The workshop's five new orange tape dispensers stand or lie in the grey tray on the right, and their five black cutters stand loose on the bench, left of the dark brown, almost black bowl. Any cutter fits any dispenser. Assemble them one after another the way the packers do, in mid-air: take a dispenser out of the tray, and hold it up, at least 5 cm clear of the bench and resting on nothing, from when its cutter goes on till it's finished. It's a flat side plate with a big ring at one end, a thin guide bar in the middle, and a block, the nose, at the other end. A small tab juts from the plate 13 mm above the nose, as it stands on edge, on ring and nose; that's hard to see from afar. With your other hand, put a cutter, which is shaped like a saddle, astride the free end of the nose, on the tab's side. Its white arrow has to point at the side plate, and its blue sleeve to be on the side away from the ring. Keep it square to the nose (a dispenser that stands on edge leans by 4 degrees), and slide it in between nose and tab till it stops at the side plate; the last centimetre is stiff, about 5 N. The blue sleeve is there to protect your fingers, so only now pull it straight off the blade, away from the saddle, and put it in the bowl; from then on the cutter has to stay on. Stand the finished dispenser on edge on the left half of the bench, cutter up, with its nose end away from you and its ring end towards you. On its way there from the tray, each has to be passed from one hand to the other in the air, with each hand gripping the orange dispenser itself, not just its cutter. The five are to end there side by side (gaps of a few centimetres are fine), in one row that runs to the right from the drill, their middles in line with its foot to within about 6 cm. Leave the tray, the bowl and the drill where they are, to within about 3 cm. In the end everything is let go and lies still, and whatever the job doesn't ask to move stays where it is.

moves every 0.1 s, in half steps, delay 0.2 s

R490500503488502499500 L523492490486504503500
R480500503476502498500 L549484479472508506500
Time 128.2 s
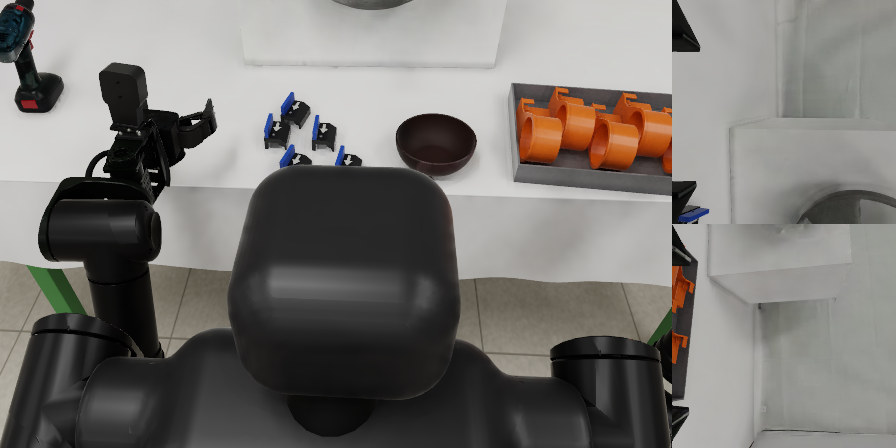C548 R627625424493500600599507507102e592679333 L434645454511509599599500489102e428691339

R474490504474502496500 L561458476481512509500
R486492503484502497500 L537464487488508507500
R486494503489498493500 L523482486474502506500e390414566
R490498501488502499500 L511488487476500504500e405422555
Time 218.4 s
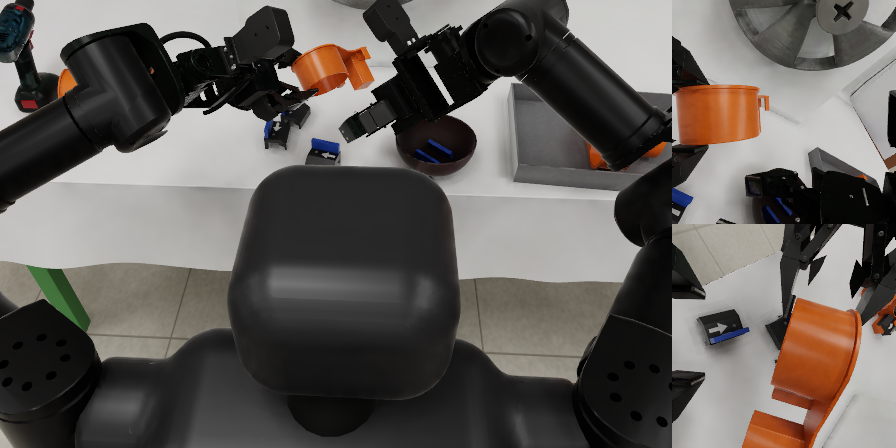C548 R503651438439571535559511580061e589621367 L485635450565540564537558427047e384624360

R500524502506488498500 L478500503489490493490
R500520504506490498500 L480500503492492495490
R502520504504492498500 L484500503494492496490
R500516504504488498500 L486502501494492496490
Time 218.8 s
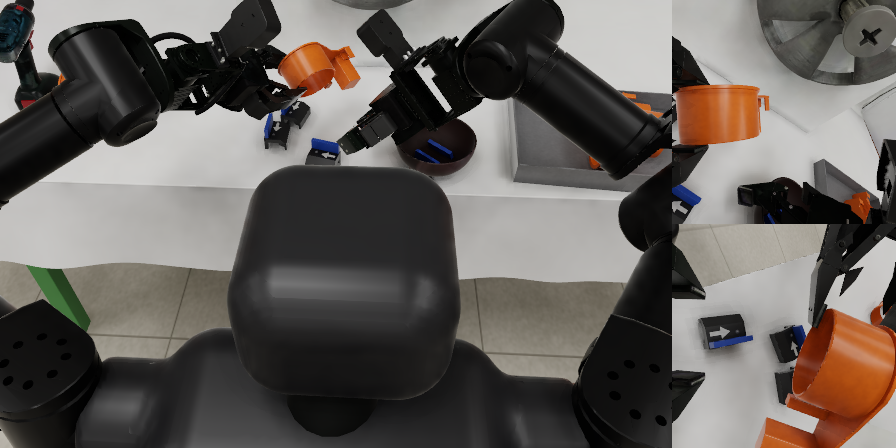C548 R501655437436571531550507587061e591622367 L480635451562542566545550426047e383624359

R502516504506482498500 L486502501494494496490
R504510506506488498500 L490500501
R504512506506488496500 L490500503496496498490
R500512504508482497500 L488500501494494496490
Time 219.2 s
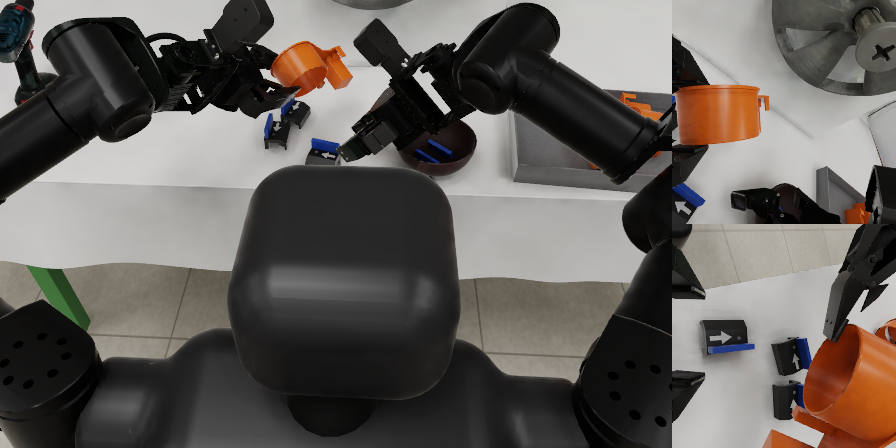C548 R501658437434570526540504592061e591622366 L477635451560544567550546426047e383624359

R504510504506490498500 L492498501496496496490
R508506505
R504500506
R504500506
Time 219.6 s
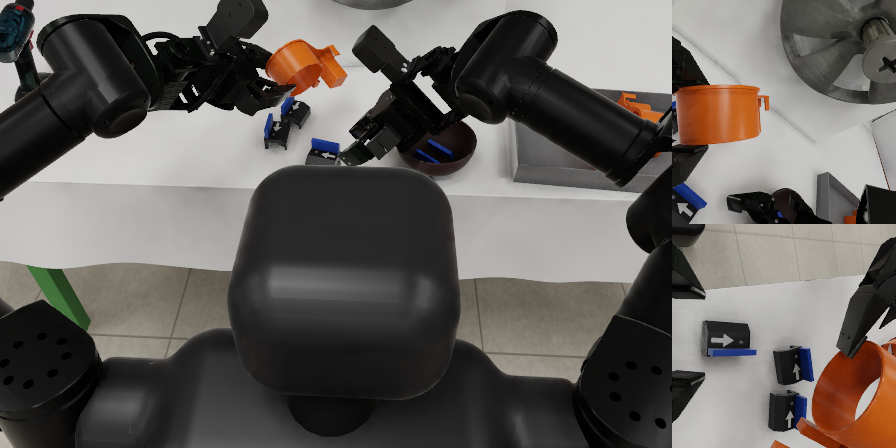C548 R500660437433570522532501595061e592622366 L475635452558544568553543427047e382624359

R504500506
R504500506
R504502506
R504502504
R504500504
R502500502
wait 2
R488518507
R475536514500504500500
R467544512
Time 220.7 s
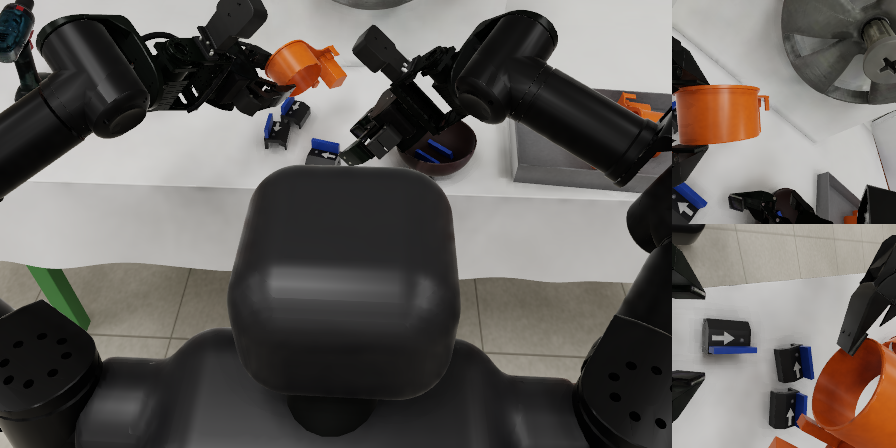C548 R500660438433570523532500595061e591622366 L475635452559545568553542426047e382624359

R467538510
R475528510
R482522507
R490510505500500500460
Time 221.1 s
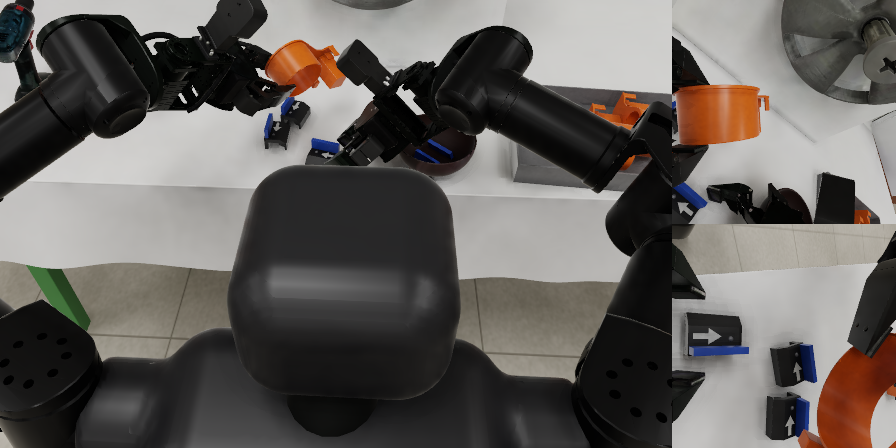C548 R494668440433571524534500594061e587626369 L475635452559545568553542426047e382624359

R496504502500500500460
R500502502500500500460
R500502502500500500463
R500476502500500500463
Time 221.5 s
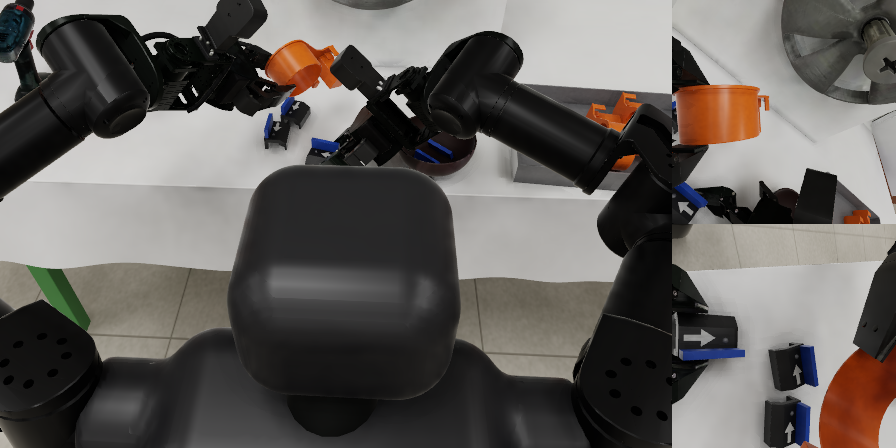C548 R493670441433571524534500594038e586626369 L475635452559545568553542426047e382624359

R500450502500502500463
R502432504500504506490
R508434505499506510490e504494498
R525442512497512514490e517508491 L502500498
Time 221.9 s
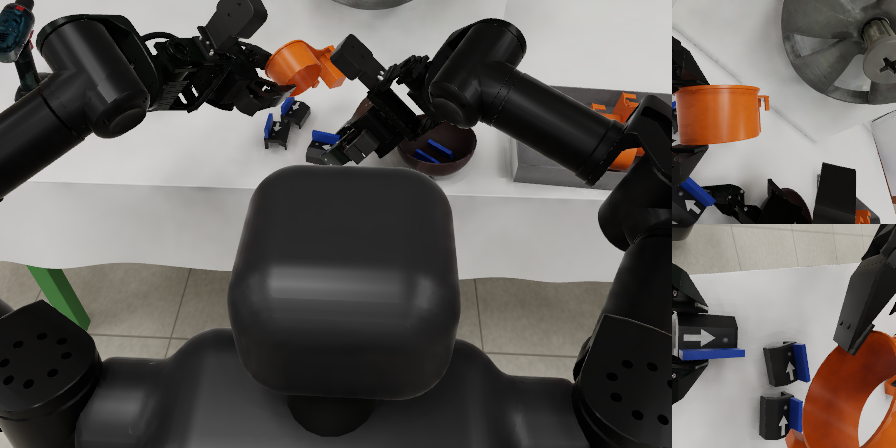C548 R493664441433571524534501594038e586624369 L475635452559545568553542426047e382624359

R533444514497516520490 L504500498
R541448515496520524490 L511500491
R541450513496520524490 L521502485502502500490
R541456515496520526490 L527500480
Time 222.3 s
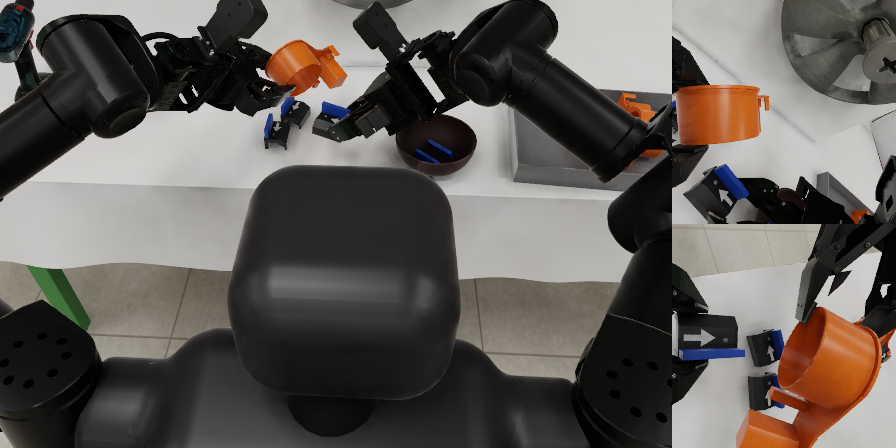C548 R498652442428563529542507590038e589625368 L476635451558545568553542427047e382624359

R541460515496520528490 L525502482
R543474515496522526490 L523500482
R543480513496520526490 L523500482502502500490
R539490511496518524490 L525500482
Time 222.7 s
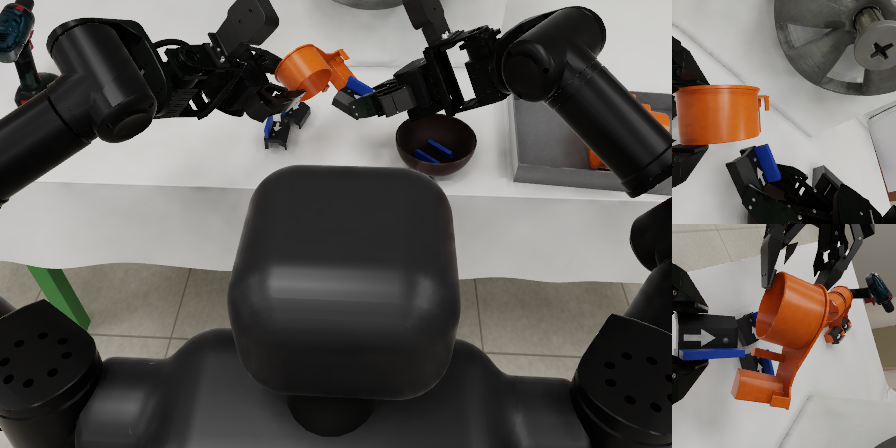C548 R506644445422550538553519583038e596629363 L480635448559544568553543427047e383625360

R535498512497516520490e520542477 L525500482502504500490
R527502508497512516490e513536481 L523500482
R522500506497510514490 L519500485
R518498505499508512490 L517500487
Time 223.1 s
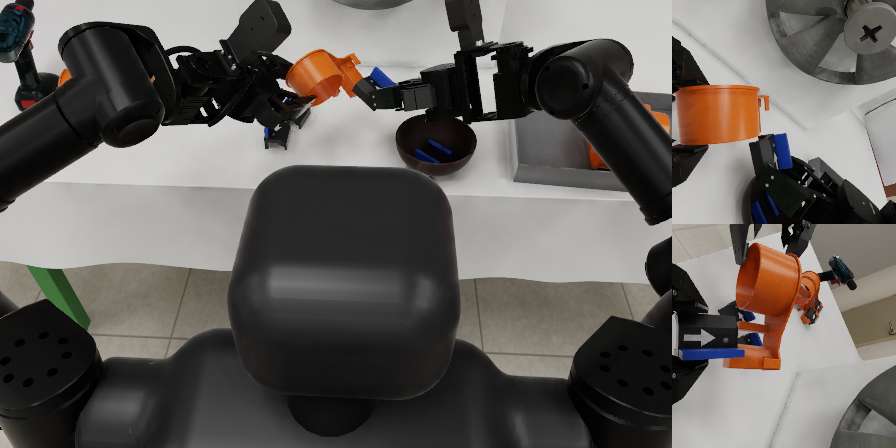C548 R513643448420539546559530575038e601636358 L484635445560543567552543426047e384625361

R514500505499508510490 L515500489
R514500505499508508490 L513500491
R514500505501506508490 L513500491502502500490
R510500503500504506490 L510500493
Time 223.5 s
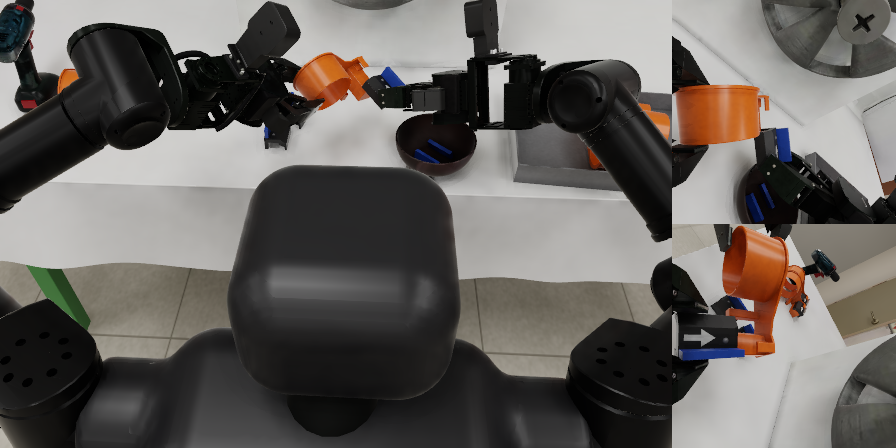C548 R516643449420533551560536571038e603640355 L487635443560543567552544426047e385625362

R508500501498504506490 L510500493
R510498503498506506490 L512498493
R510500503500504504490 L510500493
R504498502 L504500496
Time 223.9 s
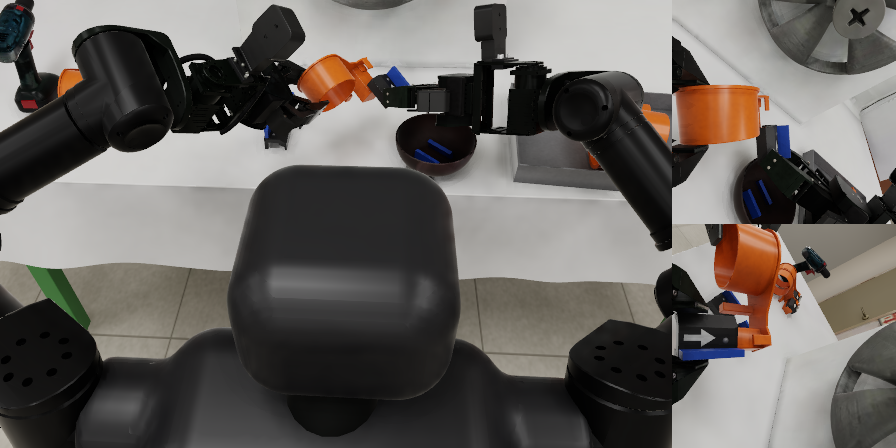C548 R518643449421530553561540569038e604642353 L489635441561542567551544426047e386626362

hold
hold
hold
hold
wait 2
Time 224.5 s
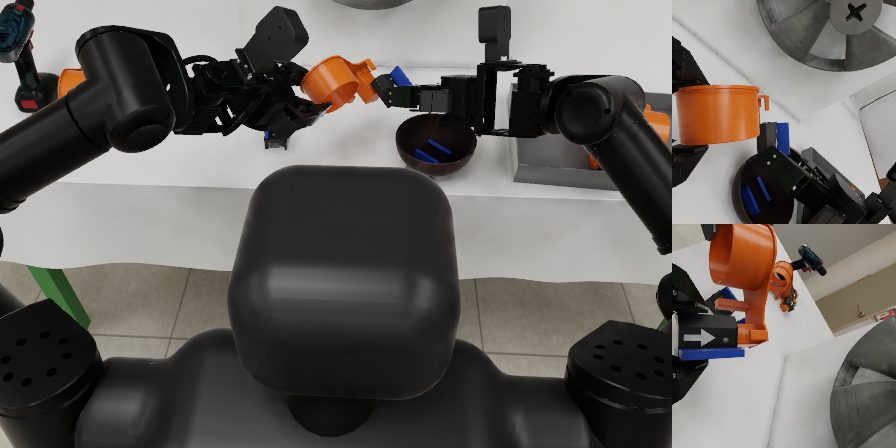C548 R519643450421529554561540568038e605643352 L490635441561542567551544426047e386626362

hold
R498504502
R496510502500500498490
R496510502
R494506500
R494504498
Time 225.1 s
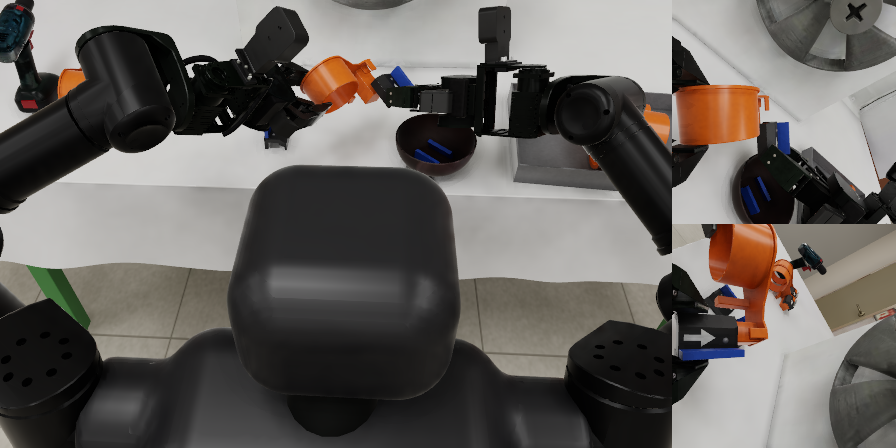C548 R519644450421529554562540568038e605643352 L490635440561542567551544426047e386626362

R492502499
R490502495500502498490
R488502497505504492490
R488504499511506485490
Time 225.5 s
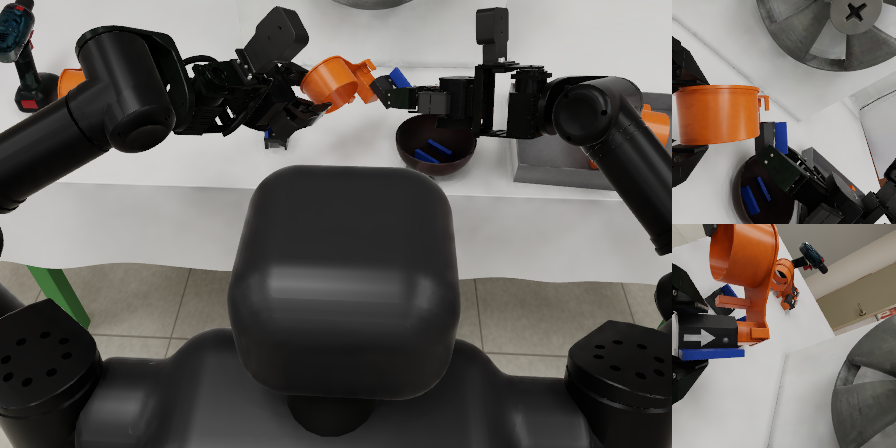C548 R519644450422530555562539568038e605643353 L490635440561542567551544426047e386626362

R490506501513508483490
R488508499513508483490
R488506503507506487490
R488504505503502492490
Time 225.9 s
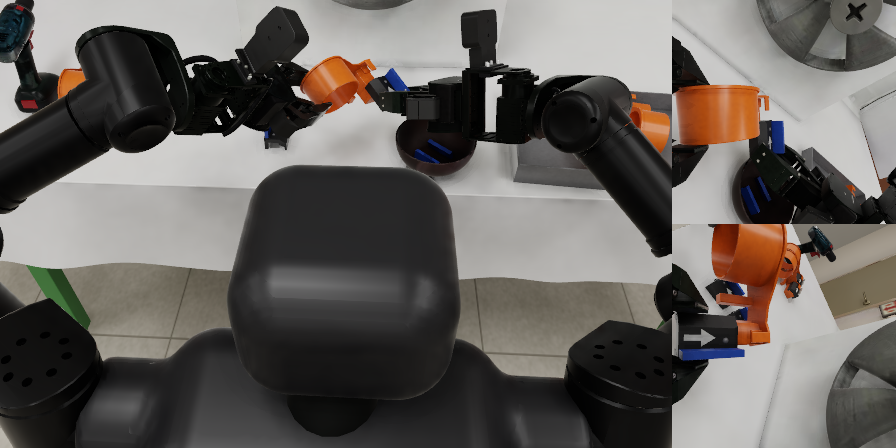C548 R517645450428533561569527567038e604643353 L490635441561542567551544426047e386626362

R491498509
R493498511
R493500509
R491498509
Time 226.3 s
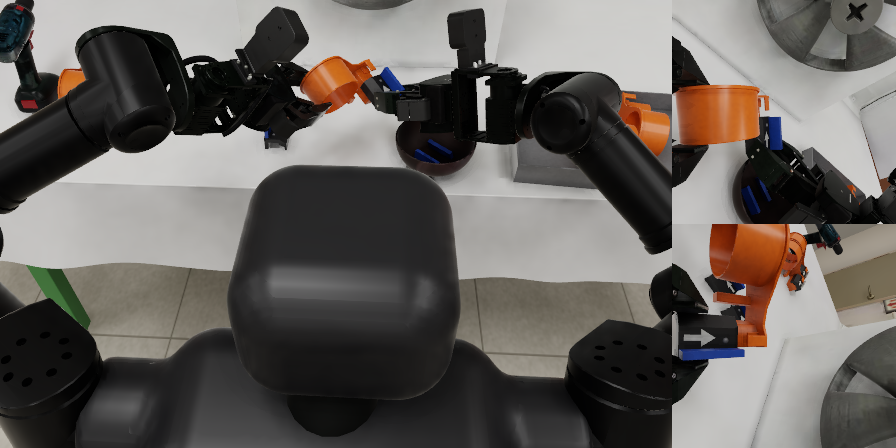C548 R515645452431534564572522566038e603643354 L489635441561542567551544426047e386626362

R491498509500500500490
R493498509
R493498509502500502490
R491496509
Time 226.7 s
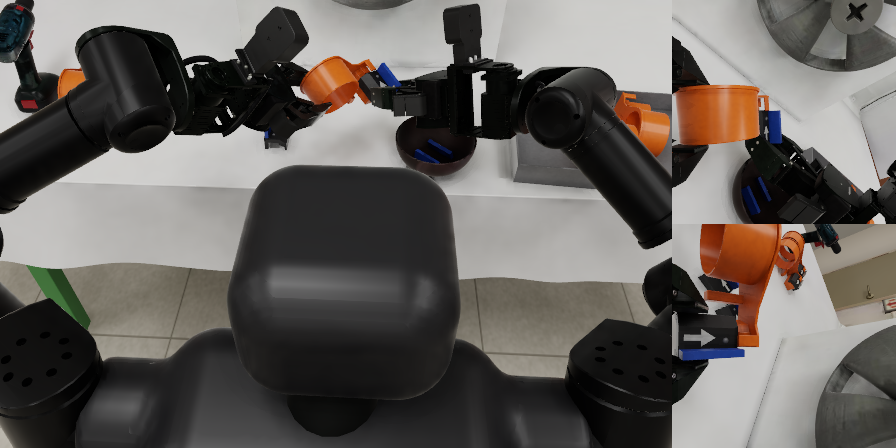C548 R514644453431534564572522566038e602643356 L489635441561542567551544426047e386626362

R492498507
R493496509500498500490
R491494511
R493494509
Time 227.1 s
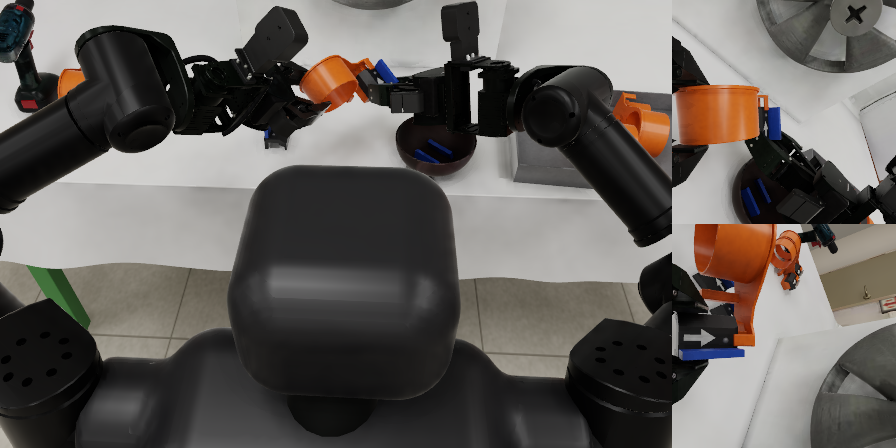C548 R513643455431533564572522566038e601643357 L489635441561542568551544427047e386626362

R492496507502498500490
R493494509
R493492509
R493492509
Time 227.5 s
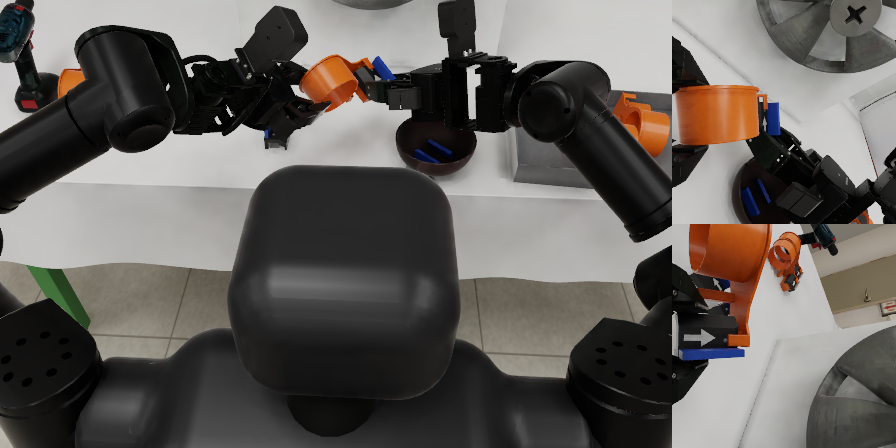C548 R512643456430533563571521567038e599642358 L489635441561542568551544427047e386626362

R494494506
R496494502
R498496502
R498496502
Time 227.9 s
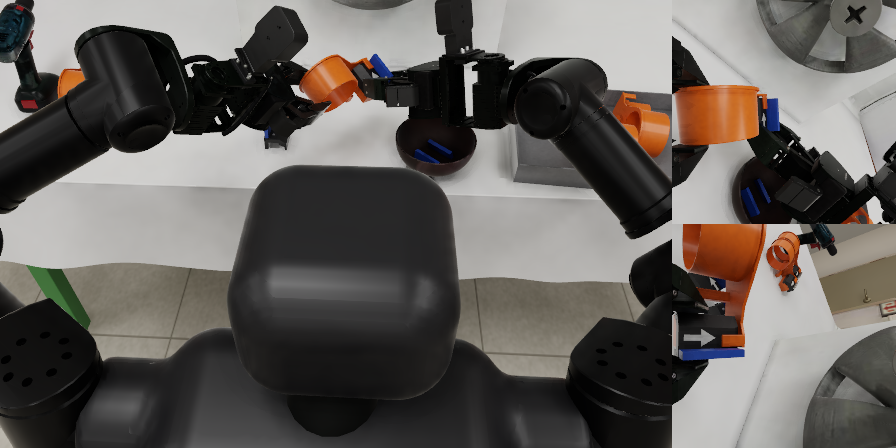C548 R511642457430533563571521567038e598641359 L489635441561542568551544427047e386626362

R498496502
R498496502
R498496502
R498496502
R498496500
hold
R500498500500500500514
R500498500500500500513
R500498500500500500511
L496496506
R506490496498504500500 L495494508
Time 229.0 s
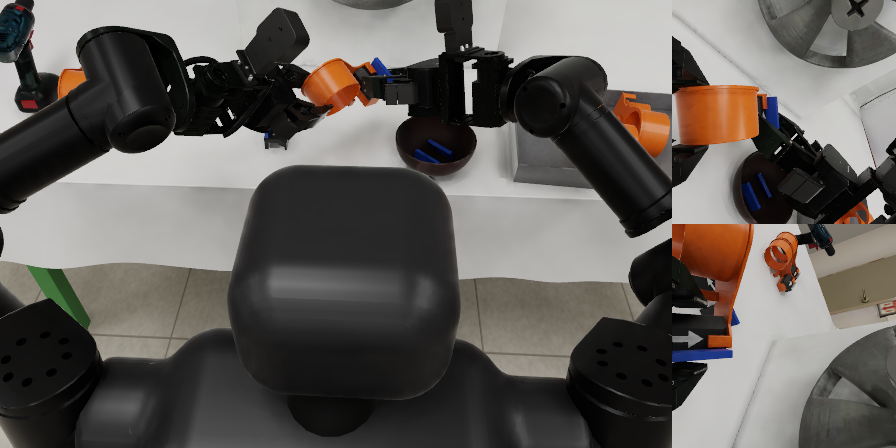C548 R511641457430532564571521568048e598641359 L490636440561543566550543425047e386626362

R512476493498506500500 L496496506
R516464497 L496496506
R524466502 L494496506
R523482512500500500487 L494496506
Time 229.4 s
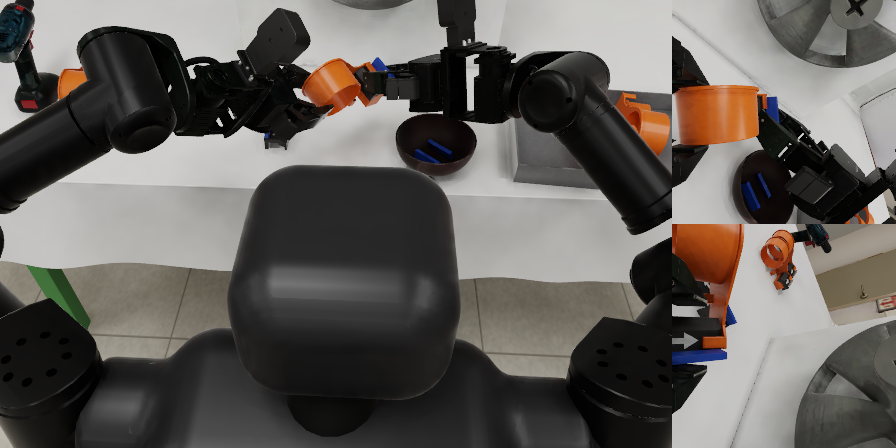C548 R512638457431533565572521566050e598640359 L490636440561543566550544425047e386626363

R518498523500500500487 L494496506
R509510517498502498470 L494496506
R496510506498500498476 L494496506
R496506500500500500469 L496496504
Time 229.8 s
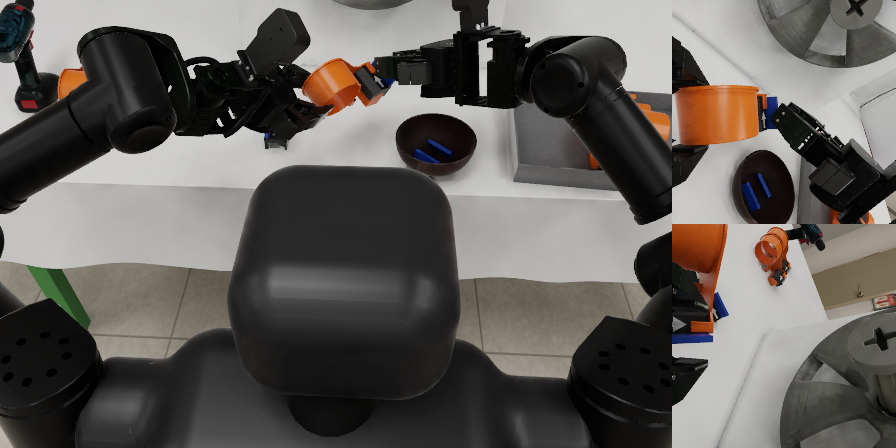C548 R516634460431532565572521566036e599637360 L490636440561543566550544425047e386626363

R498506500500500500479 L498496502
R500506498498500498491
R500506498498500498495
R498504502500500500495
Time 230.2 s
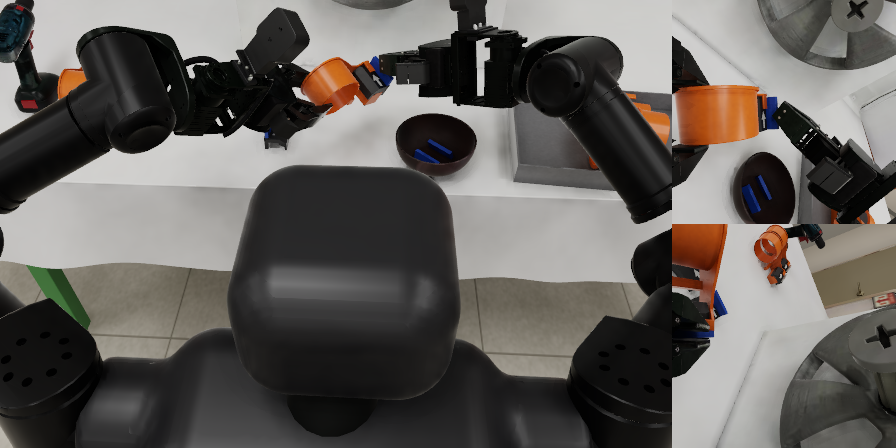C548 R515635460432532565573521565006e598637360 L490636440561543567551544426047e386626362

R496502504500500500495
R498498502
R502492498
R508484495
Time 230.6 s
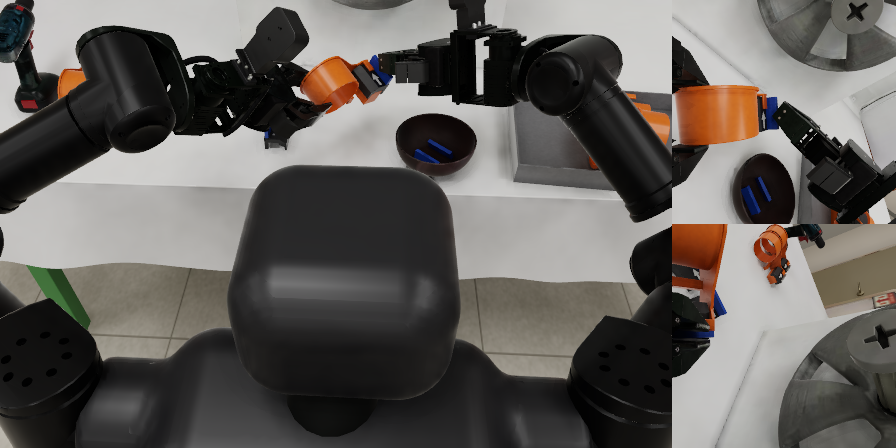C548 R515634461432532565573521565006e598637360 L490636441561542567551544426047e386626362

R514478495
R520466493
R524462492
R535472484496498496495 L482504507
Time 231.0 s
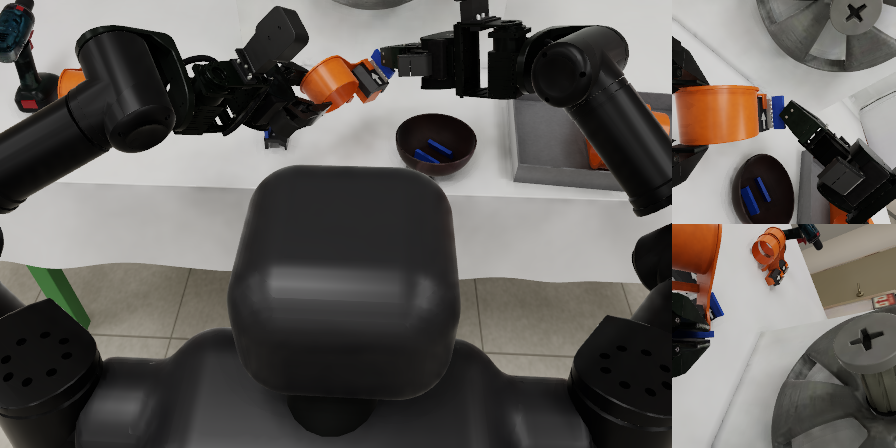C548 R516630460431533565572521566006e598635360 L490635441561542567551544426047e386626362

R542490475489496493495 L465508516
R540522475485496487495e510486495 L444514528502492496490
R534546476483494485495e504492498 L436518530499484492490
R528556476481492485495 L430520531499480490490
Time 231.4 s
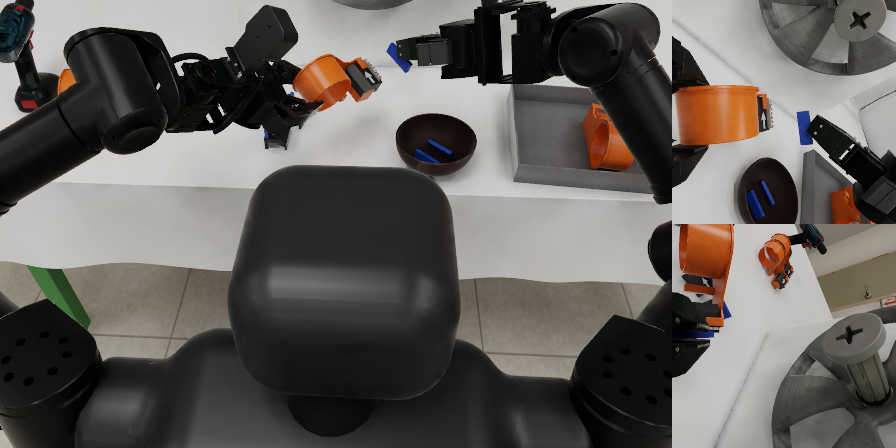C548 R523627456431539562572521566006e601630359 L485636442561541567551544426047e383626360

R532556476479492483495 L434514531501480490490
R535556478479492483495 L432516531501480490490
R533558478481494483495 L432516531499480488490
R529562480483494485495 L430518531499478488490
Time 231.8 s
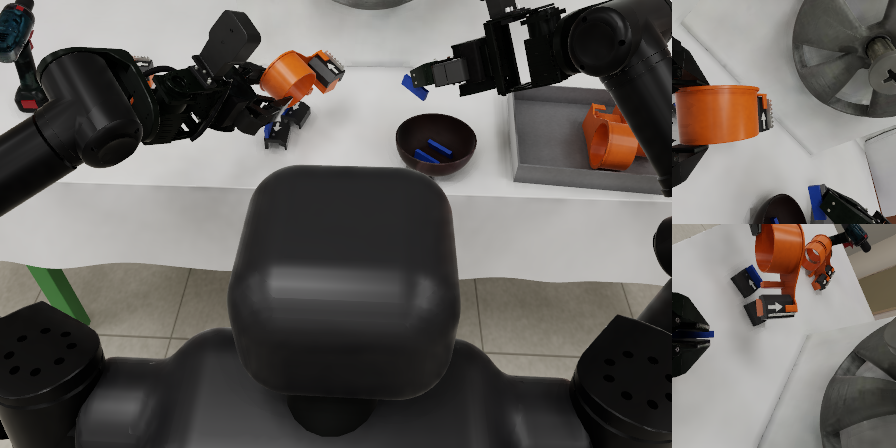C548 R528637450433554551570523568006e601628359 L472638449554537575563541434047e378628353

R527564480483494487495 L430516531501480490490e484520473
R523566486487498489495 L432516531501480490490e486520475
R515566491491498493495 L430516533499480488490
R507566491496498496495 L430518531499480488490
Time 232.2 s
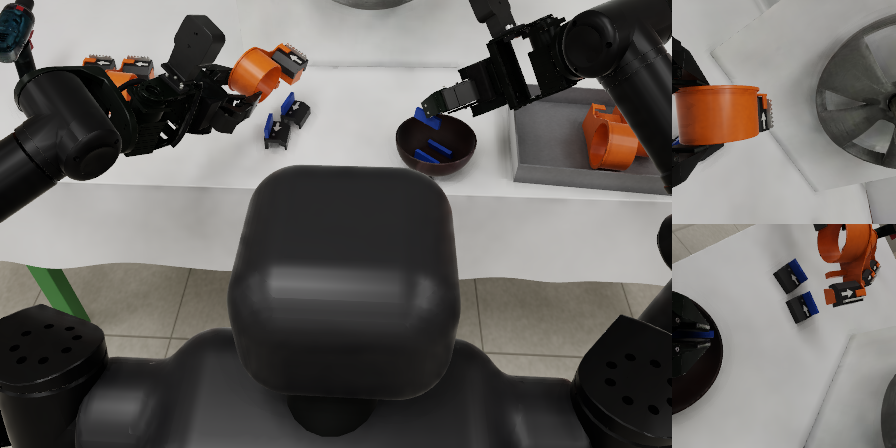C548 R533649446436566541569524568006e601626359 L459641455546532583575536444047e374631347

R506564494e515516485 L428518531501478490490
R506540496498500498514e511502489 L430518529501480490490
R508518495498500498514 L432516529499480488490
R502500498500500500512 L430516531499478488490
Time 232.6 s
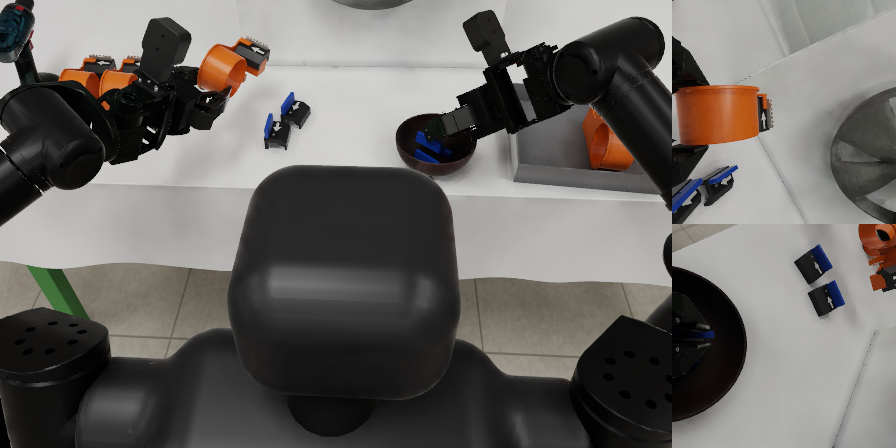C548 R534661445438568539569524569007e603629357 L445644461536528589585530456047e372633343

R502502498 L430516531501480490490
R502486498 L430518529501480490490
R502470498 L430518529499478488490
R500460498 L444518526499482490490
